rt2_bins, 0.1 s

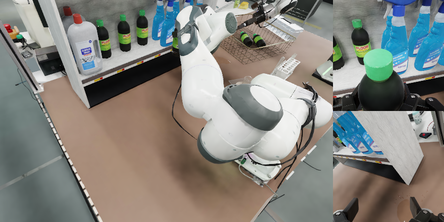R 562 -46 238, 44 73 -52, 55 -68 -49, 88. L 576 487 327, 84 -17 -51, -19 -98 1, 65. Camera -58 1145 768, 47 -47 -75, -63 -77 9

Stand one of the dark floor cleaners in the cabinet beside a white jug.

0 130 117 125 124 138 122 0 129 139 128 128 127 132 183
